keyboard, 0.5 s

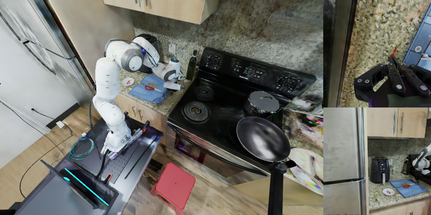R 91 864 832, 0 100 1, -96 0 27, 7. Camera 881, -1 80 61, 100 1 0

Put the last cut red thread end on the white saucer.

> r43 s1 x7
